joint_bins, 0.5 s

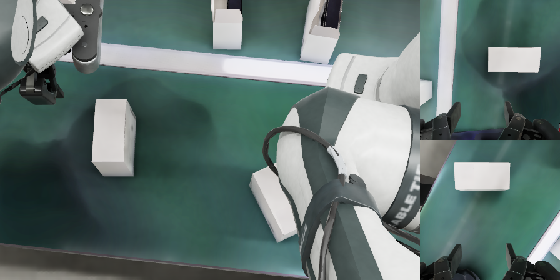R joints -22 -33 46 -164 35 136 -129, 327 -205 171, 3 1 -100, 86 52 3, 63. L joints 40 -22 -55 -152 -26 136 89, 395 221 178, 0 0 -100, -99 -11 0, 62. Camera 122 -24 852, 28 3 -96, 11 -99 0

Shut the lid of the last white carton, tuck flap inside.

115 136 125 132 121 132 120 178 128 128 128 128 128 128 128 177
